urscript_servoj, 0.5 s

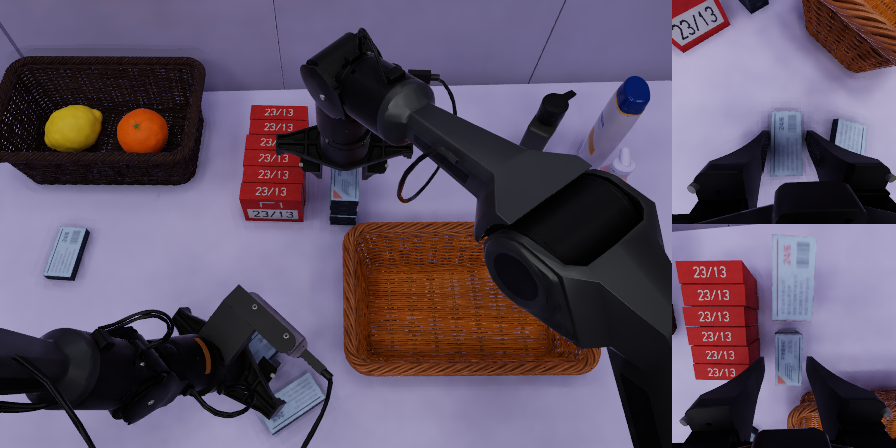R joints 35 136 -116 -9 65 38, 435 -32 89, 19 2 -98, -3 -100 -3, 53. L joints -47 107 -26 0 -16 -6, 207 79 18, 34 -32 -89, -68 -73 0, 49. Camera 32 -19 685, 47 -1 -88, -1 -100 0
servoj([0.6130, 2.3657, -2.0226, -0.1554, 1.1402, 0.6638]) # right
rq_move(119) # right
servoj([-0.8262, 1.8750, -0.4540, 0.0083, -0.2819, -0.1130]) # left
rq_move(129) # left

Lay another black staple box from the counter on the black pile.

servoj([0.3530, 1.8654, -1.4020, 0.1121, 0.8984, 0.0096]) # right
rq_move(117) # right
servoj([-0.8241, 1.8622, -0.4482, -0.0003, -0.2837, -0.1022]) # left
rq_move(172) # left
